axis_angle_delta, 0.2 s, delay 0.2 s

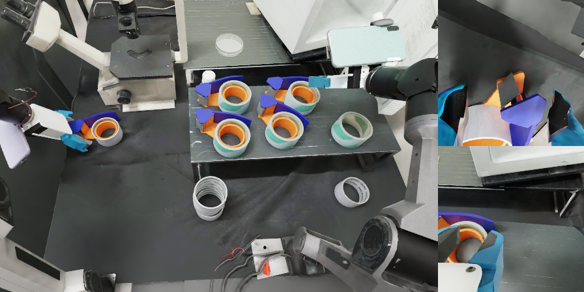R 388 -383 244, 71 -7 -70, -5 -100 6, 42. L 461 328 25, 29 -18 -94, 89 41 20, 82. Camera -3 5 714, 45 -14 -88, -18 -98 7

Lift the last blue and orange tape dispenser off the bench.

right position: -2.2 9.1 2.4; rotation: -0.32 0.13 0.94 12.9; gripper: 11.0
left position: 0.0 0.0 0.1; rotation: 0.75 -0.26 0.61 0.4; gripper: 2.4
